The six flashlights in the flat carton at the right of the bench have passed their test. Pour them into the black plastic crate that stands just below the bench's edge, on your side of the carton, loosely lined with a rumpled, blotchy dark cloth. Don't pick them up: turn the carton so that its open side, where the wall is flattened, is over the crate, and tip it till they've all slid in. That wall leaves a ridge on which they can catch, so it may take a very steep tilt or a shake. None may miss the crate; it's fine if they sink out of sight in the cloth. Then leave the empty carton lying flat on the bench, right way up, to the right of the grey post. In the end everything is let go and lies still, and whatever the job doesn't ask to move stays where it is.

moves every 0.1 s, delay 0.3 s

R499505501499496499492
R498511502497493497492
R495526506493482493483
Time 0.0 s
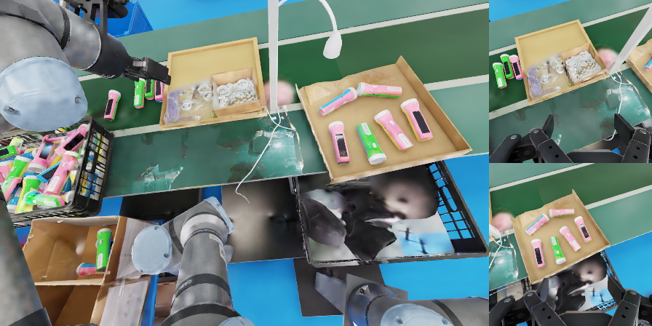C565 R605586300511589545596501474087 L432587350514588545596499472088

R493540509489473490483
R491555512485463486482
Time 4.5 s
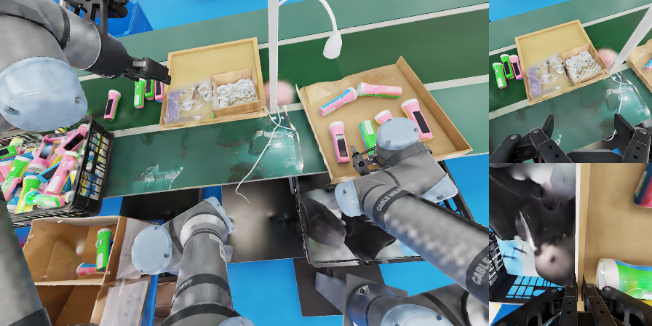C565 R600682317537593507482500598007 L432587350514588545596499472087

hold
hold
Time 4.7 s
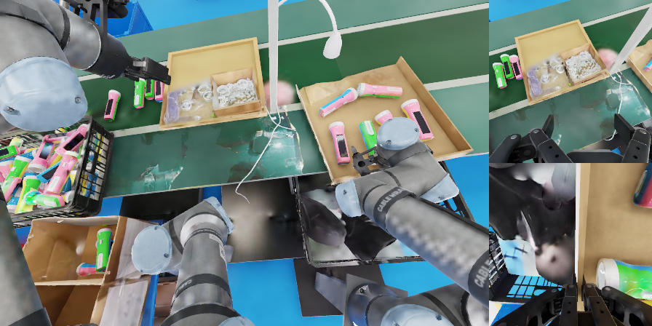C565 R600682317537593506482501598007 L432587350514588545596499472087

R500495500
R500492500
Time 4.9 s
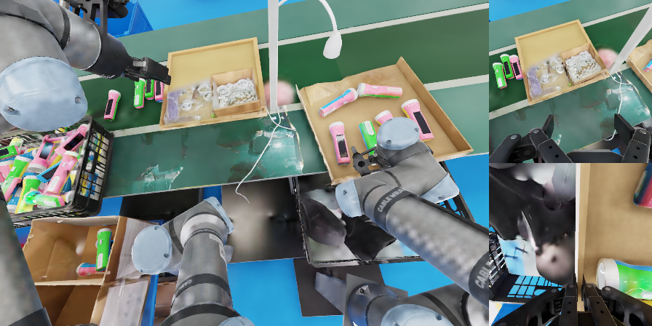C565 R600681317537593506482501598007 L432587350514588545596499472087

R509490500501495500493
R518490501501491500493
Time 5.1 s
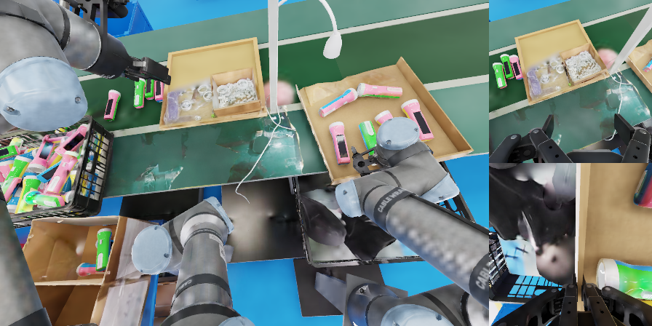C565 R600681317537593506482501598007 L432587350514588545596499472087

R534492501501484500493
R548495501501479500493
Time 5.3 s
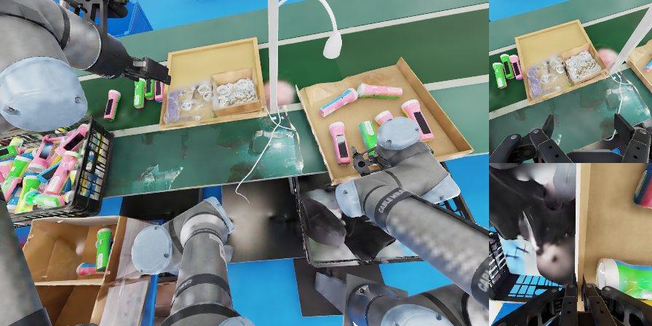C565 R600680317537593506481501598007 L432587350514588545596499472087

R563497503500475500493
R575499505500472500493
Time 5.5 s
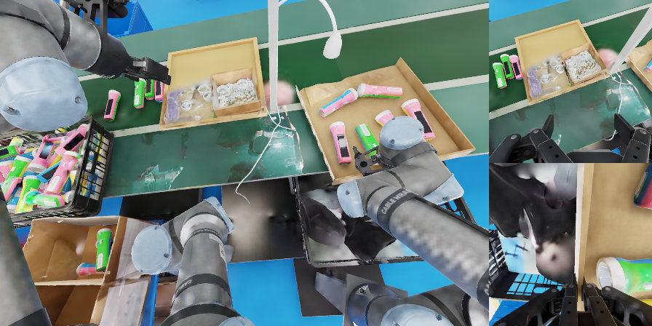C565 R602679317536593508477501597007 L432587350514588545596499472087

R584500509500470500493
R590500512500468499492
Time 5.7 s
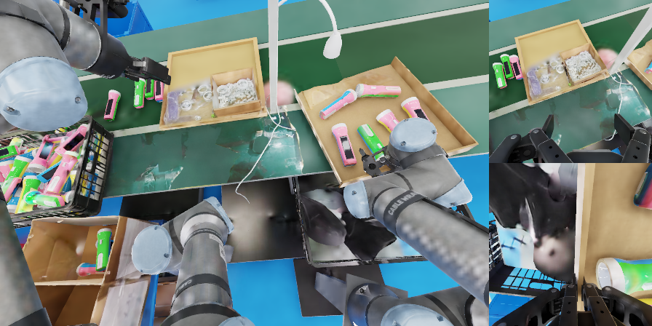C565 R610678317535593512466500594007 L432587350514588545596499472087

R593500518501466499492
R594499522501464499492
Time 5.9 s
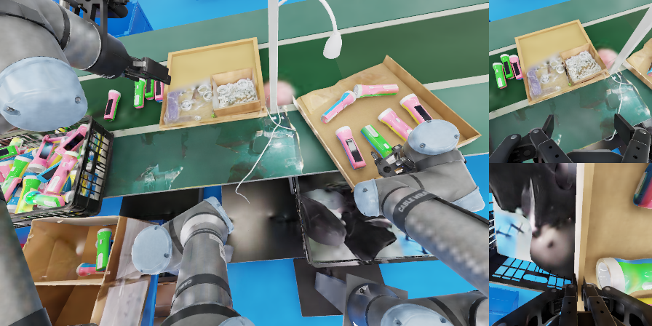C565 R620679318533593516454501589007 L432587350514588545596499472087

R590499529501462499492
R587499535501459500492
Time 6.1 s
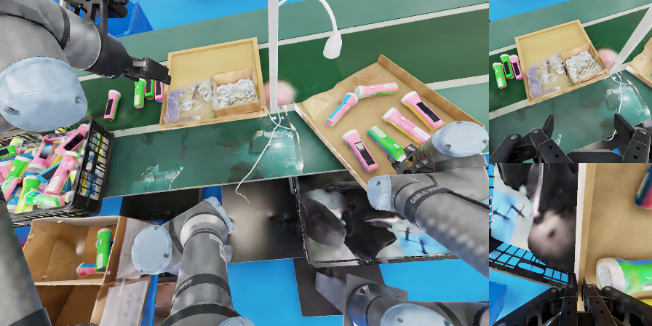C565 R630679319530593520442501582007 L432587350514588545596499472087

R579499543501458500492
R574500549501456500492
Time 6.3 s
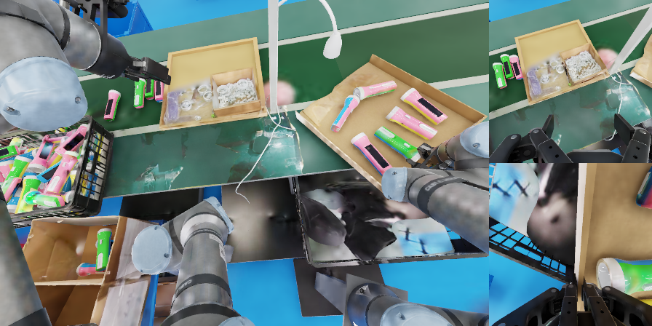C565 R641679323527593525430501572007 L432587350514588545596499472087

R566500556501456500492
R559500560501455500492
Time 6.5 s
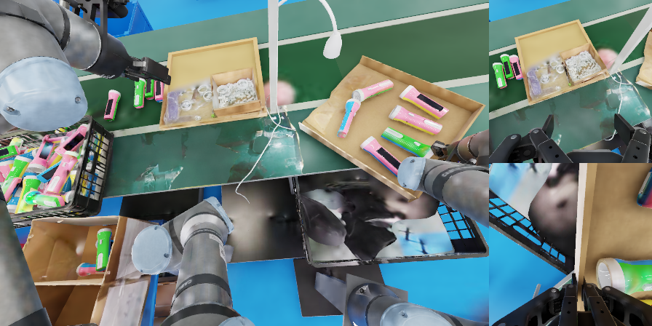C565 R648679326523593528422501562007 L432587350514588545596499472087

R550500565501455500492
R543500569501455500492
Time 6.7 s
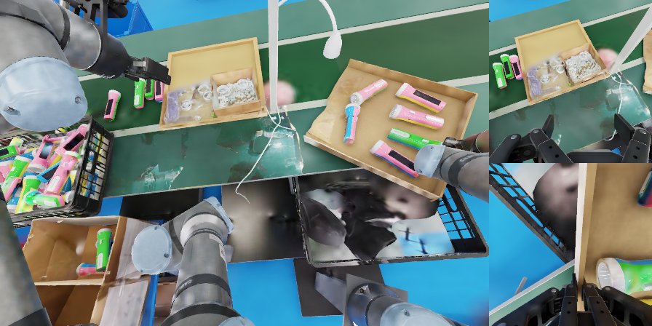C565 R659679334515593533409500543007 L432587350514588545596499472087

R534500572501455500492
R526501575501455500493
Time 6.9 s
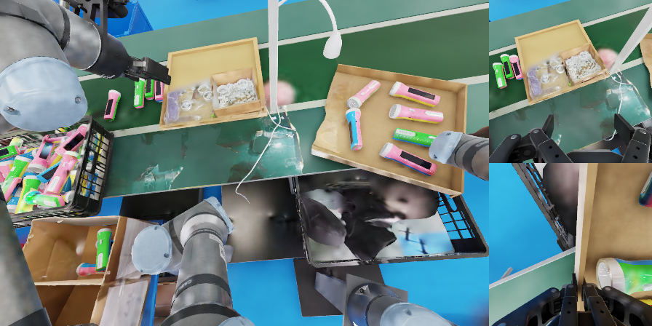C565 R665678342509593535403500525007 L432587350514588545596499472087

R517501576501455500492
R509501577501455500492
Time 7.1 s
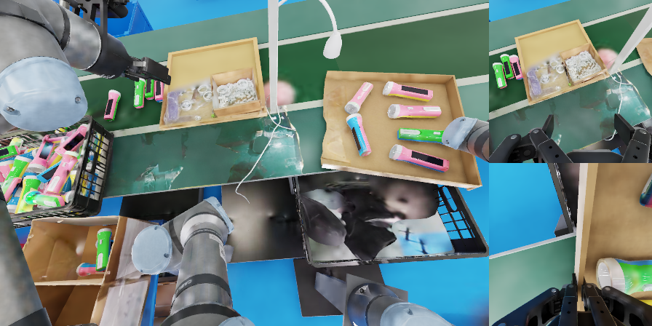C565 R669678350502593536400500506007 L432587350514588545596499472087

R499501577501455500492
R491501577501455500492
